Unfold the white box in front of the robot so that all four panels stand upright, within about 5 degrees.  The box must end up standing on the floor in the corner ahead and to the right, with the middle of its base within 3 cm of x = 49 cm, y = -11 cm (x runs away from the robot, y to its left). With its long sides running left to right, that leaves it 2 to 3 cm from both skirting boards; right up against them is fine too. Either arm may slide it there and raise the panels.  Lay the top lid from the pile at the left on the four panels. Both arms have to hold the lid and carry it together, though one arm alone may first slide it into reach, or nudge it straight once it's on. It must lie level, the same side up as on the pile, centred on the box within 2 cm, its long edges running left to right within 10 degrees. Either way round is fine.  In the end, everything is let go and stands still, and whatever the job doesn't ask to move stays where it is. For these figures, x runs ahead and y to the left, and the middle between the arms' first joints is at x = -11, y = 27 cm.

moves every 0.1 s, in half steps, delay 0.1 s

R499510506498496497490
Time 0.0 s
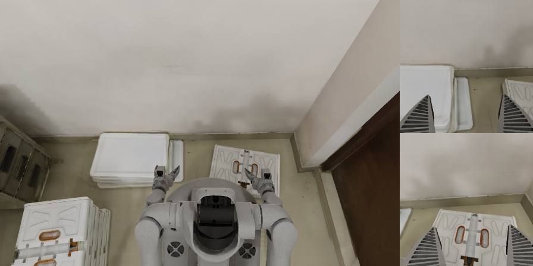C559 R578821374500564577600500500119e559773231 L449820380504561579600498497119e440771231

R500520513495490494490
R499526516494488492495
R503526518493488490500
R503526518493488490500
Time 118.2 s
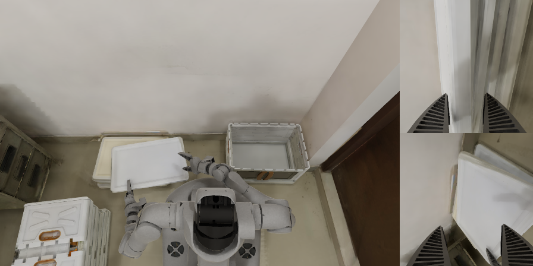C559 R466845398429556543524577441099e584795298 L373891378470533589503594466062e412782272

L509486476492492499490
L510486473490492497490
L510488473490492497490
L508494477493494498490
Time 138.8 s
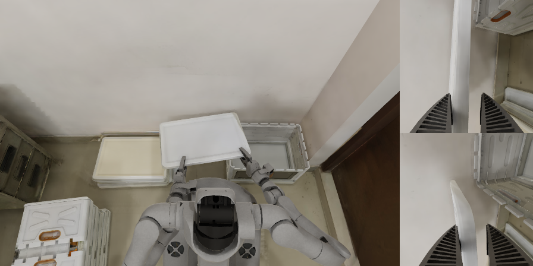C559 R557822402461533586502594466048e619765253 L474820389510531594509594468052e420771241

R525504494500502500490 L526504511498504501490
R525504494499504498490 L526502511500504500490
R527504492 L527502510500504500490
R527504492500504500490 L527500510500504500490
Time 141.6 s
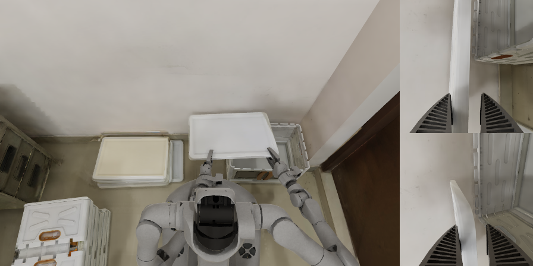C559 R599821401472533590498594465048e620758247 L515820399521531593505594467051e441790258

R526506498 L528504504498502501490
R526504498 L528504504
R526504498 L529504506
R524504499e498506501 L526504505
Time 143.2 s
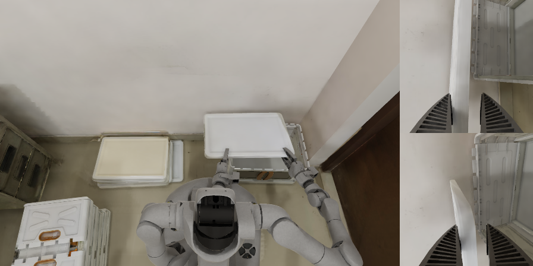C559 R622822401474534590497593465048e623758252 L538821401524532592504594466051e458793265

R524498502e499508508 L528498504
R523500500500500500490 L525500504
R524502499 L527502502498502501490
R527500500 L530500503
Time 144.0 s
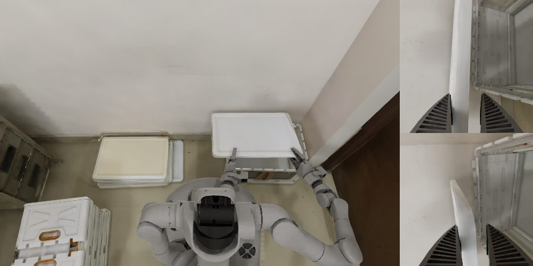C559 R634822401475533591496594465048e625758256 L550820402524532592504594466051e467793270

R524502499 L528504501
R524500499 L528502501
R524502499 L528504501500502500490e512502526
R524504499 L527506502e508504531
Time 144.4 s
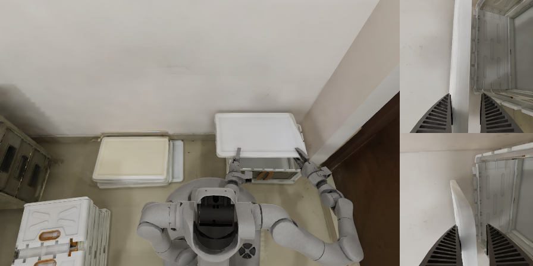C559 R641822401475534591497593464048e626758259 L557820402525532591504594466051e471793274

R524506499 L527506502
R523506498499500498490 L527506502
R523504498e500508513 L527506502
R523504498 L528504501e512500533
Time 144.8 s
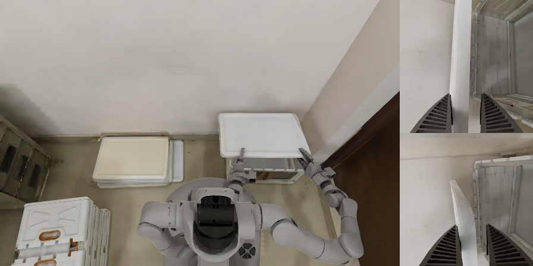C559 R646822400476534591497593464048e627759262 L562821402525532591504594466051e473793279

R524506499 L527506500497500500490e509502538
R523510498498500501490 L525508504
R523508498 L527510502
R524508499 L528508501498502501490
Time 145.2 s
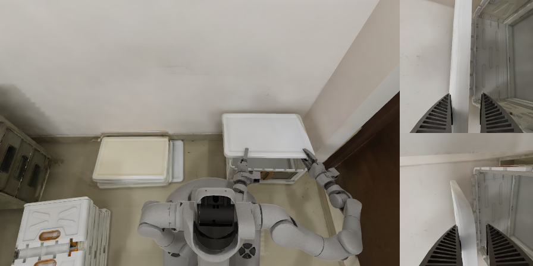C559 R652824400477534591496593464047e627760265 L568822402526533591503594465051e476793284

R523506500 L527508502e512496533
R523504500 L527508502e513496538
R520504500 L522508503
R513502500 L515506504
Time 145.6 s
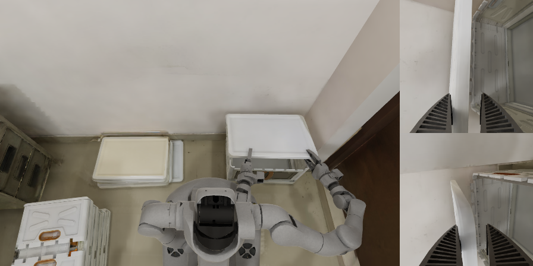C559 R657825399477534591496593464047e628761270 L573823402527533591503594465051e479792288

R504510502499498498490 L507514500
R498516501 L502520499e498500524
R497520500 L500522500e494502529
R497516500 L501516504
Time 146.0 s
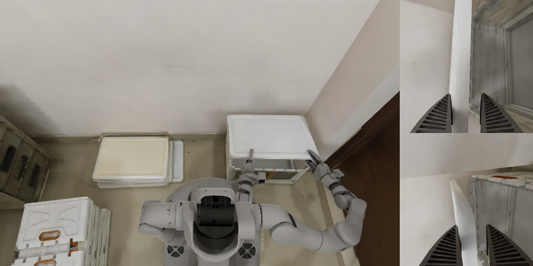C559 R659827400477535591496593464047e628762273 L575826402527533590503594465051e481792291

R497514500498500501490 L500516503497500500490
R496516498 L500516500
R496516498 L500516500
R499512498 L503514500e498500524
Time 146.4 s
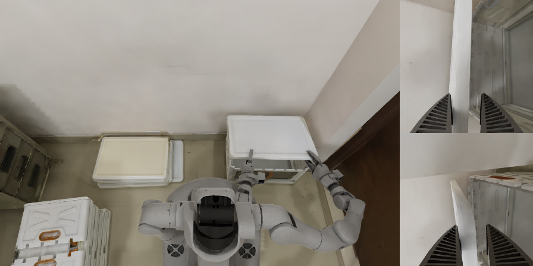C559 R659830400477535591496593463047e627764275 L575828403527534590503593464051e480792294

R499510498 L503512500e498500527
R497508500 L500510503
R494510499 L498512501
R496510498 L500512500
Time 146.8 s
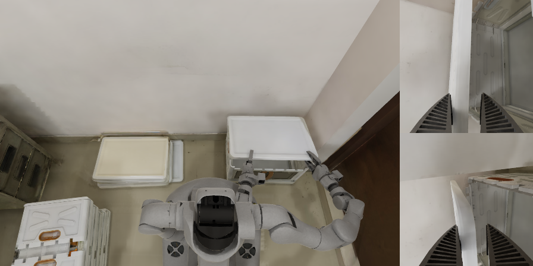C559 R660831400478535591496593463047e627765276 L575830403527534590503593464051e480792297

R496510498497498500490 L500512500
R496510498 L500512500e499498518
R496512498 L500514500e498498521
R497512500 L500510503
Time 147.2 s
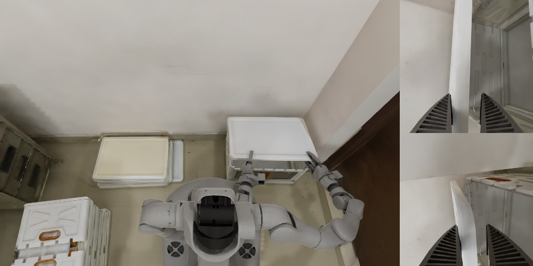C559 R660833400478536591496593463047e627765277 L576831402527534590504593464051e480792298

R494512499 L500510503
R496512498 L500512500
R496510498 L500510500
R496506498 L500506500e500498513
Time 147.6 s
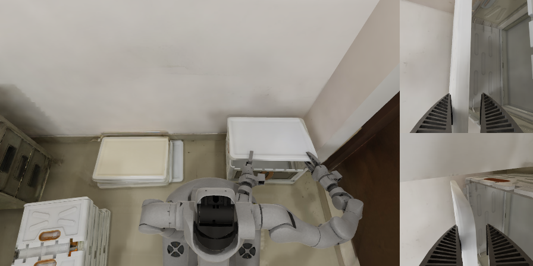C559 R660834400478535591496593463047e626766279 L576833403527534590503593464051e480791299

R495506496 L500504500e498498511
R495504496
R495504496
R495504496 L500504500
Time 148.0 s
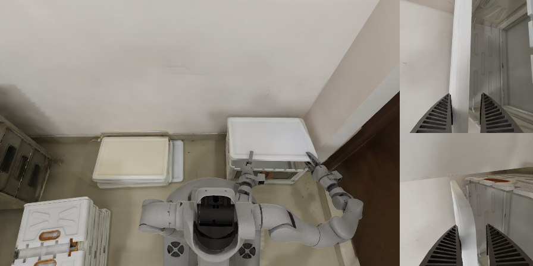C559 R660834400478536591496593463047e626767279 L576833403527534590503593464051e480791301

R495504496
R495504496
R495504496
R495504496
R495504496
R495504496
R495504496
R495504496
R495510506494500499490 L497510510494500502490
R494516515490500500490 L497516520491500502490
R495520514493502498490 L499516516494498502490
R498522511 L500520510
R500526497499504498490 L502524496498498501490
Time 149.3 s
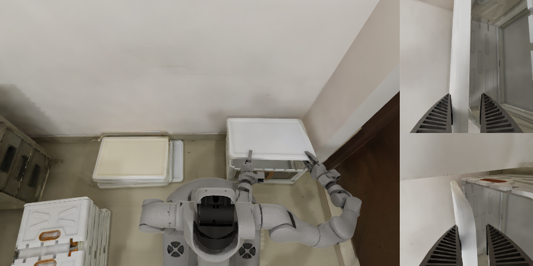C559 R659837402479539589497591459047e626767279 L575837406525538589502592460051e481790303

R502524489 L500522487498498501490
R502526483500504497490 L501522482498496501490e512494499
R501528482 L500526480e513494500
R501522484499502498490 L501522484
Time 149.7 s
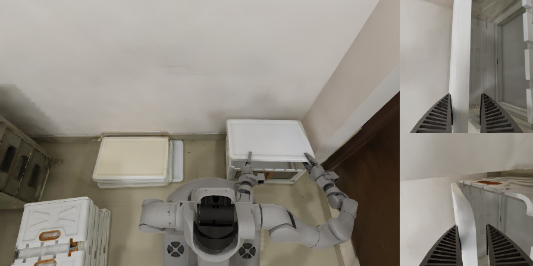C559 R660841401481538590496592460047e624769278 L575840404523537590502592461051e483790302

R500524483498502497490 L500524483
R500530480 L498528481498498501490
R502532479498502497490 L500530480
R501532482 L500532483
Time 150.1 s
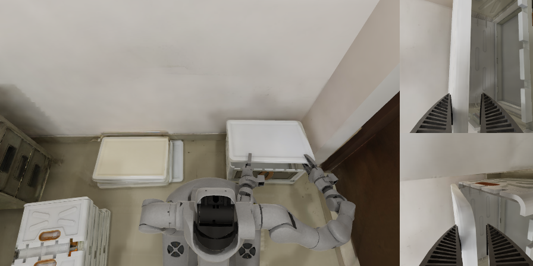C559 R660843399483537592496593462047e623769276 L575841403522536591502593463051e484789301

R501534484496502498490 L498532484
R502536483495502496490 L500534483494498502490e509494506
R502536483495502496490 L500536483494498502490e512492506
R501538484493502498490 L498536487492498503490
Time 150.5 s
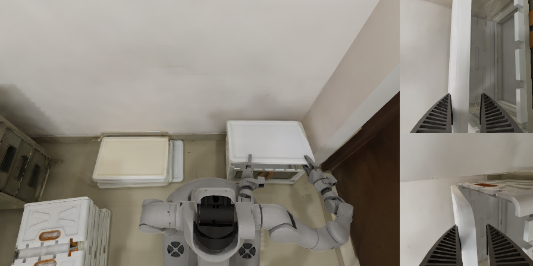C559 R660844399485535592496593464048e622771275 L575843402521535591502593464051e486788301

R498538484493500498490 L495538486491498502490
R500540483492500496490 L495538486491498502490
R500540483492500496490 L496538485493498500490
R500540483492500496490 L495540484492498499490
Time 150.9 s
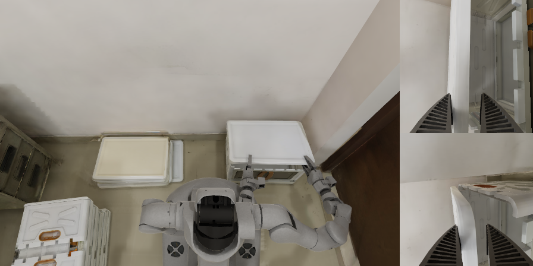C559 R660846399487534593496594465048e621772275 L575844402520534592502594465051e488787302

R498542481492500496490 L495540484490498500490
R498540481490500497490 L494538485491498502490e502498509
R498540481490500497490 L494538485491498502490e500498510
R498540481490500497490 L492538486491500502490
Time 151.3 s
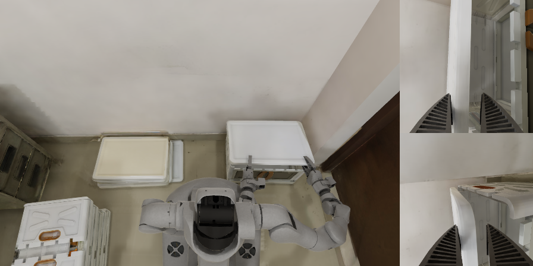C559 R660847398488534593496594466048e621773275 L575845401520534592502594465052e489787302

R498542481490500497490 L492540486491498502490
R498544481490500497490 L492542486491498502490
R498544481490500497490 L494542485490498503490
R500544480489500496490 L492542483490498503490
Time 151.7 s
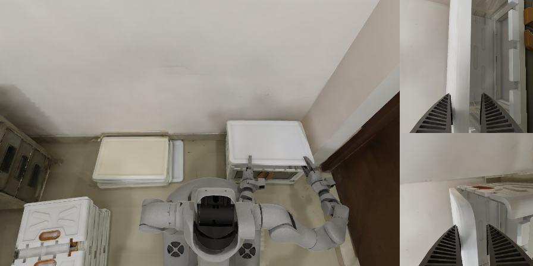C559 R660848398488534593496594466049e620773276 L575847401520533592502594466052e489786303

R500544480491498494490 L492542483490498500490
R497542480492498496490 L492540486490498500490
R498538481490498497490 L490538487491498502490e499498508
R497536480489498498490 L490534487491498502490e499500508
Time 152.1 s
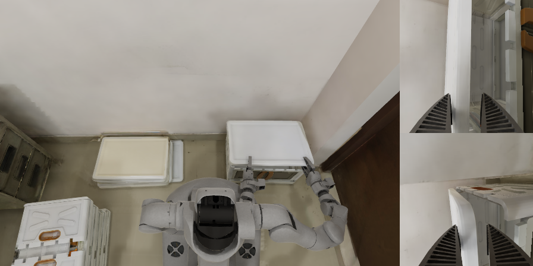C559 R661849398489533594496594466049e620774276 L576848400519534592502594465053e490786303

R496534481490498497490 L489532488491498502490
R496534481490498497490 L489532488491498502490
R496534481490498497490 L489532488491498502490
R496534481490498497490 L489532488491498502490
R496534481490498497490 L489532488491498502490
R496534481490498497490 L489532488491498502490
R496534481489498498490 L489532488491498502490
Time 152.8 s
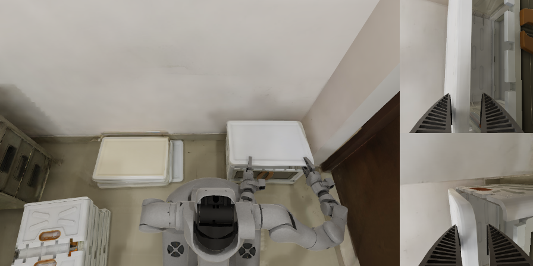C559 R661849398489533594497594466049e620774276 L576848400519534592502594465053e490785304

R496534481489498498490 L489532488491498502490
R496534481490498497490 L489532488491498502490
R496534481490498497490 L489532488491498502490
R497532482490498497490 L489532488491498502490
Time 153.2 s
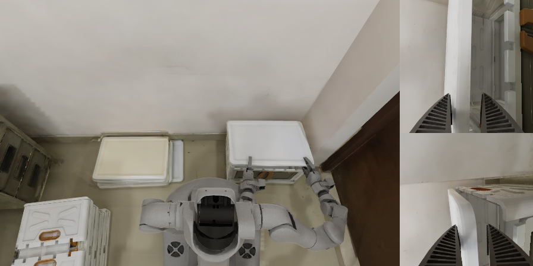C559 R661849398489534594497594466049e620774276 L576848400519534592502594465053e490785304

R497524490490498497514 L492522493491498502514
R496514495490498497500 L495512496491498502500
R496514495492498499496 L496512495491500502496
R509494498499500498506 L492490503498498501506
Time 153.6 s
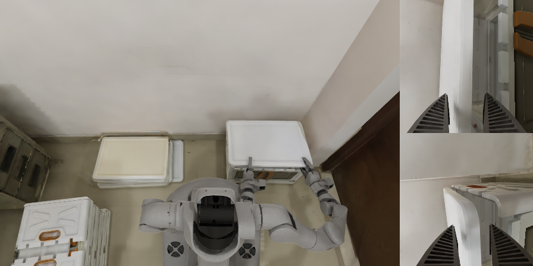C559 R659851398488537592497593463056e620773275 L576850399519538591502592461060e490785304

R508492494498500497511 L490488503501498502511
R507492482496500498509 L492490489501498502510
R506502468 L490494477
R508506467 L489498476
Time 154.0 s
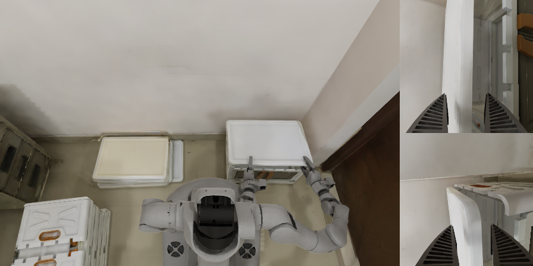C559 R659848397488537592497593463063e621772272 L576847398519537591502592462067e490786304

R509504468 L489500476
R509502468 L490500473
R509502466 L490502470
R508502467 L488502471
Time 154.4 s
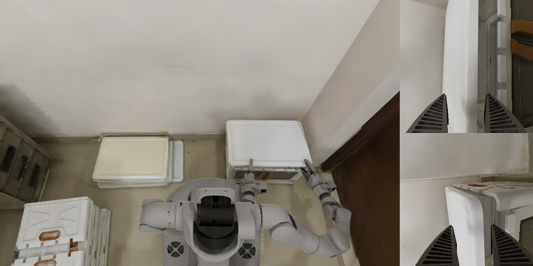C559 R659847391487537592497592462064e622769267 L576846393519537591502592462067e489787300

R507502470 L489500476
R507506470 L490502477
R508506474 L491502482
R508498477 L491492482
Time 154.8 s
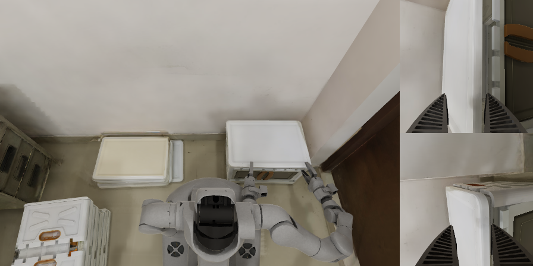C559 R659846386487537592497592462064e622766262 L576846388519537591502592461067e488788297

R508488477 L490484483
R508488474 L488482481e492506473
R506492471 L490482483e493506468
R506492471e496488471 L494488475
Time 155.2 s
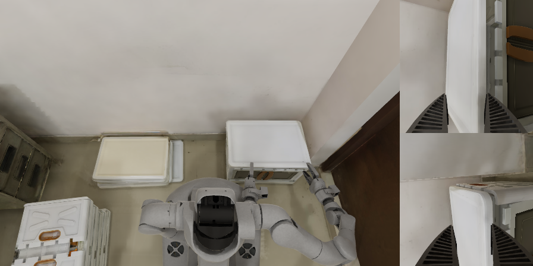C559 R659841383488536592497593463064e622764258 L575841385519537591502593462067e487788294

R507496472e494490475 L494488479
R502508479 L490494490
R500512487 L490502497
R502510493 L490502500
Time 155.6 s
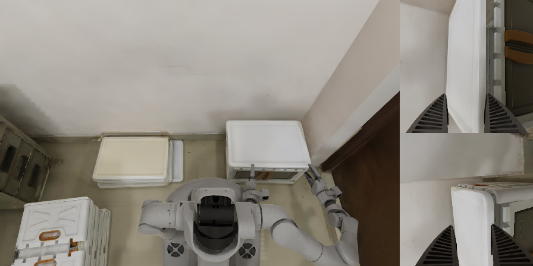C559 R659839381488537592497593463064e622762255 L576839382519537591502592462067e487789292

R505510494 L491502502
R505510494 L491502502
R505510494 L491502502e500500490
R505510494 L491502502e500500490
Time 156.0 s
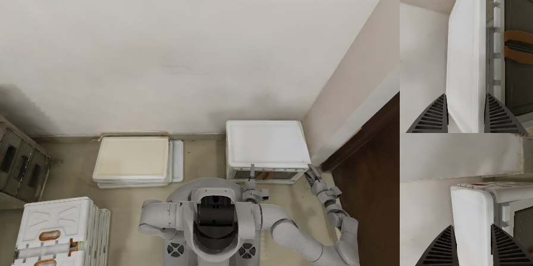C559 R659839381488537592497593462064e622762255 L575838383519537591502593462067e487789292

R505510494 L498506497
R505510494 L496504498
R505508494 L496504498
R503504498 L496504498
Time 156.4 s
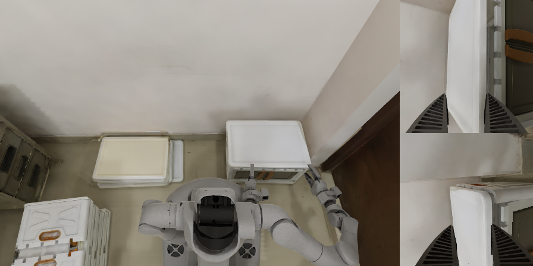C559 R659840380488538592498592462064e622762255 L575839382519537591502592462067e487789291

L496504501
L496502501
L496502501
L496502501
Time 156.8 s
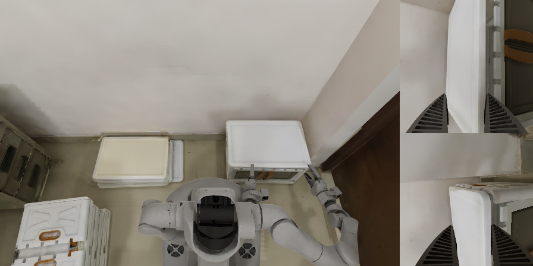C559 R660840380488538592498592461064e622762255 L575839382519537591502592462067e487789291

L496502501
L496502501
L496502501
L496502501
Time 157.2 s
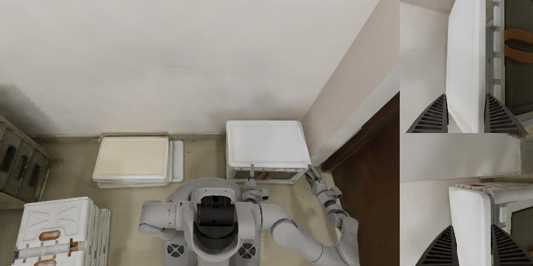C559 R660840380488538592498592461064e622762255 L575839382519538591502592461067e487789291

L496500501
hold
hold
hold
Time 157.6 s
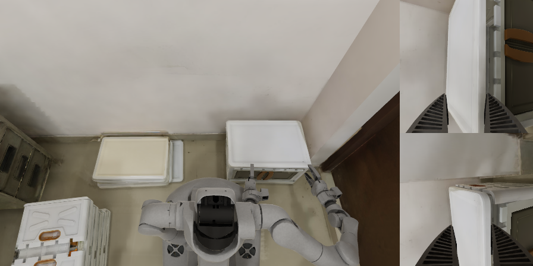C559 R660840380488538592498592461064e622762255 L575839382519537591502592462067e487789291

done
